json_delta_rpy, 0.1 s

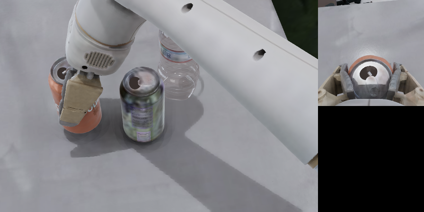R 614 78 94, 5 43 -90, 99 -11 0, 76. Camera 160 16 673, 58 -9 -81, -15 -99 0

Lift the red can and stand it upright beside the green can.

{"arm": {"position": {"x": 0.2, "y": -0.7, "z": -3.6}, "grip": 0.20}}
